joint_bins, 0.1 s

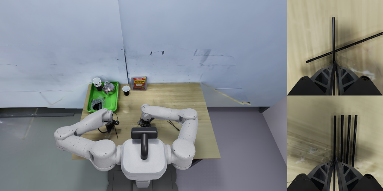R joints -21 -64 -11 -91 -35 -38 66, 356 -29 13, -1 1 -100, -34 94 1, 7. L joints 31 -23 1 -105 -3 34 -56, 328 261 15, 0 -5 -100, -100 4 0, 3. Camera -195 12 1309, 56 -2 -83, -1 -100 1

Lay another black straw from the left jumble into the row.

130 132 129 125 130 126 129 19 125 127 128 125 132 127 123 0
